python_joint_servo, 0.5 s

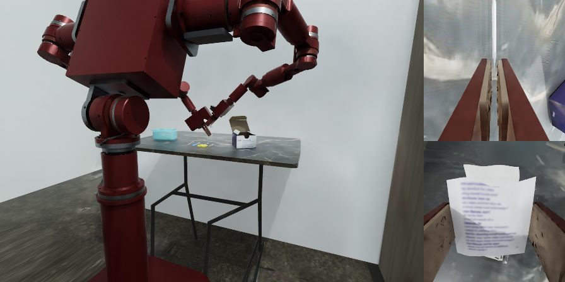R joints 4 71 -1 -69 116 50 -64, 425 -56 120, -9 69 -71, 99 13 0, 45. L joints 6 104 -34 -40 -60 61 -51, 551 4 43, 16 -55 -82, 14 -81 57, 3. Camera -591 -509 232, 90 39 -18, 40 -92 0
right.servo_j([0.065, 1.246, -0.014, -1.208, 2.017, 0.876, -1.122])
right.gripper.move(0.045)
left.servo_j([0.105, 1.816, -0.598, -0.701, -1.045, 1.066, -0.887])
left.gripper.move(0.003)

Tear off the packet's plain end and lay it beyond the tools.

right.servo_j([0.067, 1.240, -0.018, -1.212, 2.014, 0.869, -1.111])
right.gripper.move(0.034)
left.servo_j([0.100, 1.810, -0.552, -0.694, -1.089, 1.037, -0.891])
left.gripper.move(0.000)
